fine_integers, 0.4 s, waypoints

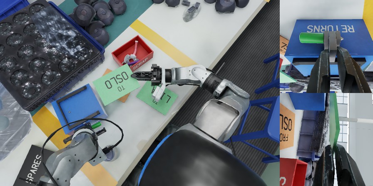R 263 -180 113, 82 57 -3, -1 6 100, 3. L 283 56 98, 40 -18 -90, 42 91 0, 8. Camera 102 10 690, 18 -25 -95, -82 -57 0
26279,-17999,11278,8146,16816,15850,271,28333,5616,9765,5814,26290,-1292,790

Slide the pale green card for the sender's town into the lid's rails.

26651,-16766,10266,8165,16870,16016,0,28350,5618,9771,5823,26282,-1289,0
